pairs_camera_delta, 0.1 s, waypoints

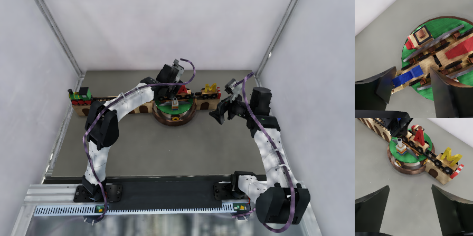R 173 -49 812, -69 -36 63, 68 -61 40, 84. L -59 -150 976, 10 -29 95, 85 52 7, 64. Camera 902, 2 -54 -84

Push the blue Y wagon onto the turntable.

R: position x=+0 y=+1 z=+0 rotation rx=+0.1 ry=+0.3 rz=-0.7 grip=+1 | L: position x=-14 y=+3 z=-27 rotation rx=+0.7 ry=-1.2 rz=-0.9 grip=+1
